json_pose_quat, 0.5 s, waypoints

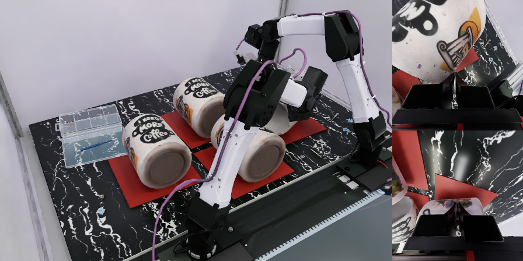R 406 -224 87, 11 14 -98, 24 -96 -11, 0. L 215 -205 98, 59 -56 -58, -56 -80 21, 0. Camera -424 576 752, 69 -41 -60, -52 -85 0
{"right": {"position": [0.406, -0.224, 0.087], "rotation": [0.065, -0.989, -0.118, -0.062], "gripper": 0.000}, "left": {"position": [0.215, -0.205, 0.098], "rotation": [0.223, 0.861, -0.222, 0.399], "gripper": 0.000}}

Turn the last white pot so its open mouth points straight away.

{"right": {"position": [0.360, -0.271, 0.094], "rotation": [0.101, -0.991, -0.091, 0.004]}, "left": {"position": [0.258, -0.159, 0.109], "rotation": [0.173, 0.887, -0.205, 0.376]}}
